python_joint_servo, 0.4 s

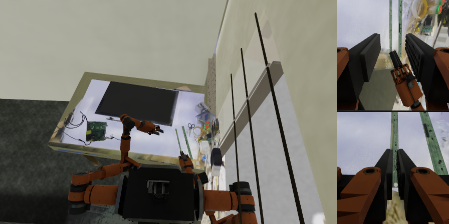R joints 87 -89 -113 -113 -10 58 11, 390 -122 38, 77 18 -62, 23 -97 0, 5. L joints -117 -114 111 -114 -22 120 -55, 471 47 218, 13 -62 -78, 16 -76 63, 31. Camera -130 -39 1408, 55 2 -84, 4 -100 0
right.servo_j([1.513, -1.559, -1.970, -1.968, -0.171, 1.015, 0.187])
right.gripper.move(0.005)
left.servo_j([-2.043, -1.996, 1.933, -1.994, -0.378, 2.099, -0.962])
left.gripper.move(0.031)

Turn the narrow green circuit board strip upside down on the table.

right.servo_j([1.522, -1.555, -1.993, -1.971, -0.212, 1.001, 0.063])
right.gripper.move(0.000)
left.gripper.move(0.032)
